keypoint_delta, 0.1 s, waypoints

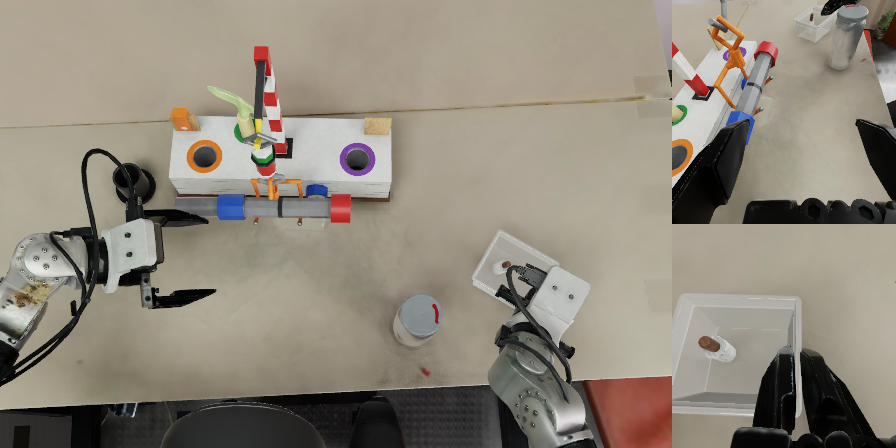R 267 880 176, 39 65 65, 85 2 -52, 5. L -155 777 197, 87 46 17, 15 6 -99, 79. Camera 924, 0 96 29, 100 0 0

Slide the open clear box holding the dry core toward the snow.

R500500501507499498498499503 L499500502501500493501500502
